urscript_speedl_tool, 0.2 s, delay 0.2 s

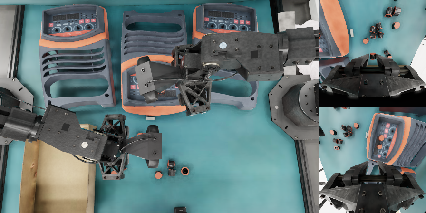R 65 527 151, -11 99 -2, -21 -1 98, 31. L -96 609 12, 9 100 1, 1 1 -100, 20. Camera 675, 1 98 20, 100 -1 0

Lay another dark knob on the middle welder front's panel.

speedl(in_tool([-0.089, -0.060, -0.004, 0.00, 0.00, -0.02]), a=5) # right
rq_move(129) # right
speedl(in_tool([-0.016, -0.014, -0.088, 0.01, 0.01, -0.07]), a=5) # left
rq_move(233) # left
